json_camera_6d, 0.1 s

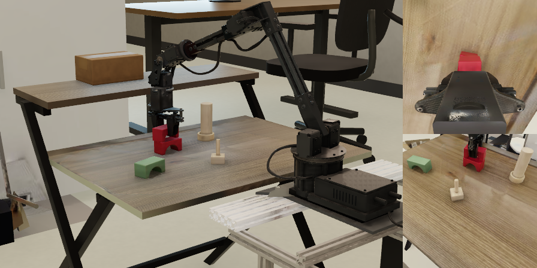R -82 -11 1456, 0 97 26, -80 -15 58, 29. Camera 429, 0 -96 -27
{"arm": {"position": [-0.082, -0.011, 1.456], "rotation": [-0.602, 0.207, -0.771, -0.798, -0.155, 0.582], "gripper": 0.029}}

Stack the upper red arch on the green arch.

{"arm": {"position": [-0.082, -0.026, 1.450], "rotation": [-0.601, 0.212, -0.771, -0.799, -0.158, 0.580], "gripper": 0.015}}
